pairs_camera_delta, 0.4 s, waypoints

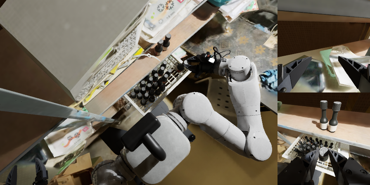R 265 -156 850, -67 -24 70, 49 -85 18, 26. L -439 282 614, -34 -84 43, 94 -34 8, 90. Camera 858, 0 -19 -98

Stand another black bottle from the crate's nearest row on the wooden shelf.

R: position x=+8 y=-83 z=-75 rotation rx=+1.9 ry=-2.3 rz=-0.1 grip=-14
